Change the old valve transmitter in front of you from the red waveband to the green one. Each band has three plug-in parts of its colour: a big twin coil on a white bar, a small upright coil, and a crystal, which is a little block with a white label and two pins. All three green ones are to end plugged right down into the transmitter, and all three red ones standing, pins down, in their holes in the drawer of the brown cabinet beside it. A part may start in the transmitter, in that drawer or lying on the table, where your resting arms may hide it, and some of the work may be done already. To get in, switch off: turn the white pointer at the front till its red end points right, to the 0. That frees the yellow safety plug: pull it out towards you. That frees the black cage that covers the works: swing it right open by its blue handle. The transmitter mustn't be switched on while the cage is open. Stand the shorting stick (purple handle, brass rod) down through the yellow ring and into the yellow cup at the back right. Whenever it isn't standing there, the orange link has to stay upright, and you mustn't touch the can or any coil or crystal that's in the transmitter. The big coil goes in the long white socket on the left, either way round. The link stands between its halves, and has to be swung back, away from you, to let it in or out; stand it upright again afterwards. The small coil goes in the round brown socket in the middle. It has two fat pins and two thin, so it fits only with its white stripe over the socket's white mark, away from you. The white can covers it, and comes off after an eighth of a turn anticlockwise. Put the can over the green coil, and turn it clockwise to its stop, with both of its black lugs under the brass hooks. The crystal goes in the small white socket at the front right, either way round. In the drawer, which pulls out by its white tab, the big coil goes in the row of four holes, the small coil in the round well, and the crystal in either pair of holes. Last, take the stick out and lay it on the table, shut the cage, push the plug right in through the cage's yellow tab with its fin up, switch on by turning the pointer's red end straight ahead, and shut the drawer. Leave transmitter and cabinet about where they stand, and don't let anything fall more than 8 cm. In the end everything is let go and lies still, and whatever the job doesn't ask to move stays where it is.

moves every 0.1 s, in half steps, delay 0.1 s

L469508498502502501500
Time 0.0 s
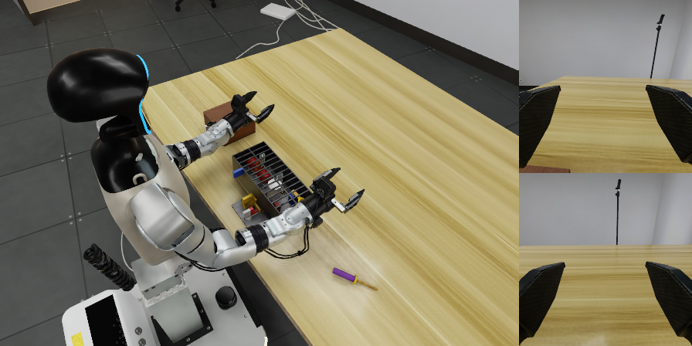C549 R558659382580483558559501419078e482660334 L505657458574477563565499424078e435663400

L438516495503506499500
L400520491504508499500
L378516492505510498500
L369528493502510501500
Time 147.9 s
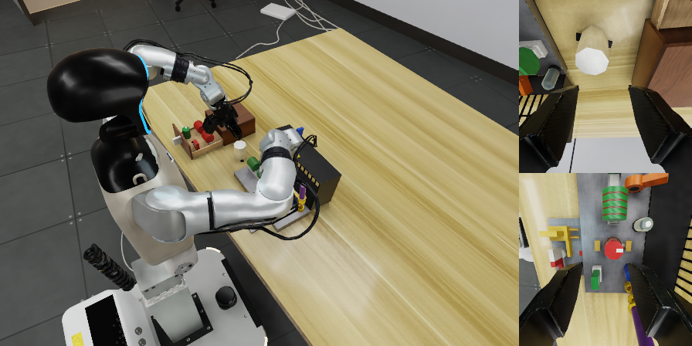C549 R512672385483597520584504554043e508620336 L490675435531594514453502588043e437611431

R511482402504498499500 L600496412499488502491e594528473
R509484414 L591496413500486500495e586530464
R505488436505498498500 L570496431499486497500
R504490451505500498500 L554496449501488498500
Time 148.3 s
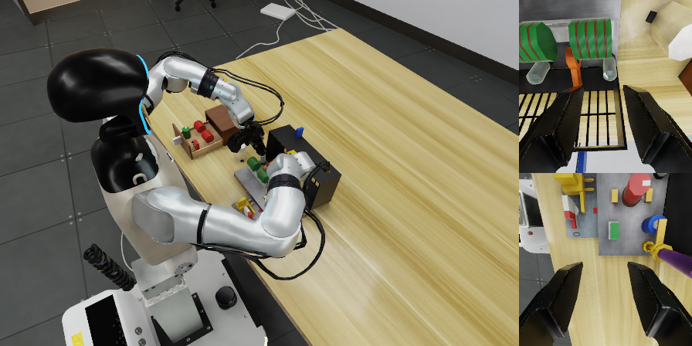C549 R515670367484597520585503553043e508617319 L506676419528595515450501587035e453615426

R499494478 L529496478501490498500
R499494496 L516494491
R498496506 L506490502
R501496504 L504492499
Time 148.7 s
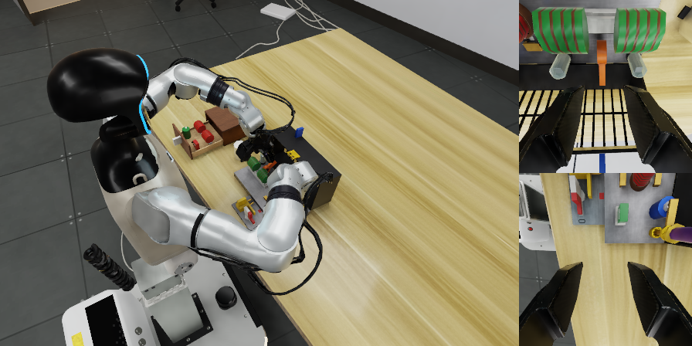C549 R515670364484597521585502553043e507617314 L509677416527595517447500585035e457617423

R501496504 L504492499
R501496504 L504492499
R501496504 L505492498
R501496504 L504492499
L504492499
L505492498
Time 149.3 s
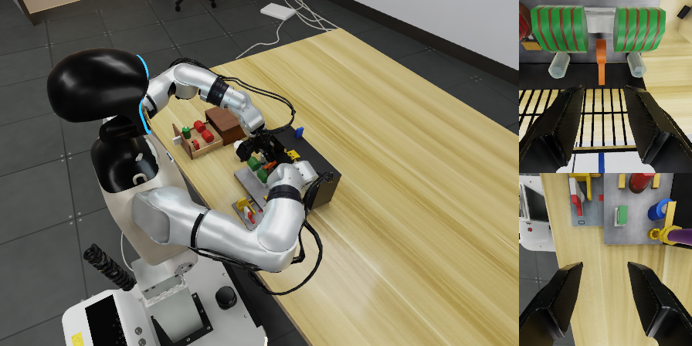C549 R515669365484596522584502553043e507617314 L509676417527595517446500584035e457617423

L503492497
L503492497
L505492498
L508508501498500499493
L511520504498498499493
L513526506500498500488
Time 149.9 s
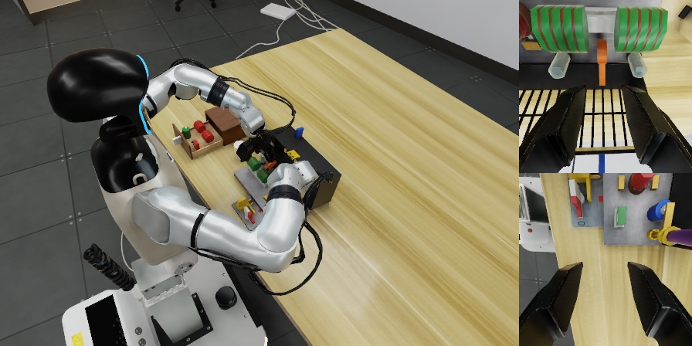C549 R515669365484596522585502553043e507617314 L509678416527595516446501584029e458617423

L507516509503498499492
L507512509503500499495
L508512507
L508512507
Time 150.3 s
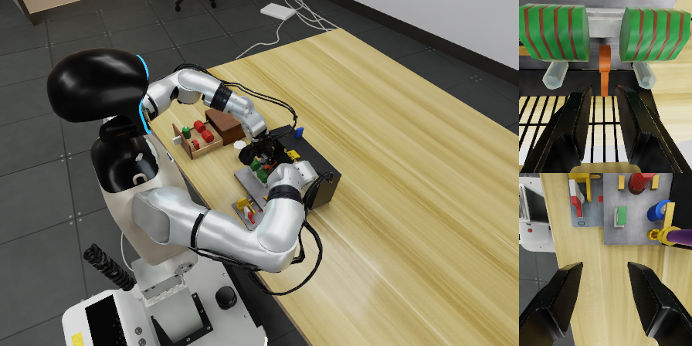C549 R515669365484596522585502553043e507617314 L510682417527595516445501584021e459620422

L506512506
L506512508
L508512507
L506508506
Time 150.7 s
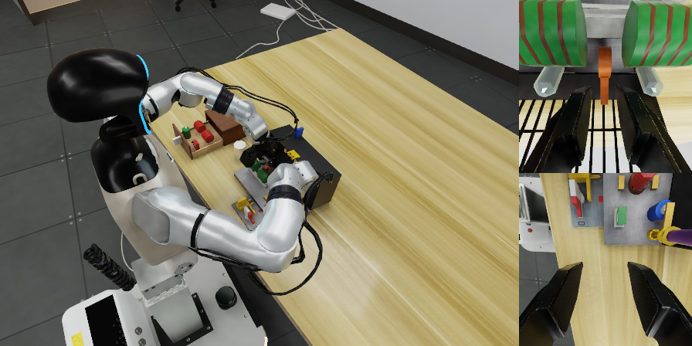C549 R515669365484596522585502553043e507617314 L511685417527595516445501584021e460621421

L505502504501500498493
L502498505501500498493
L503496503500502500489
L503496503502500501491
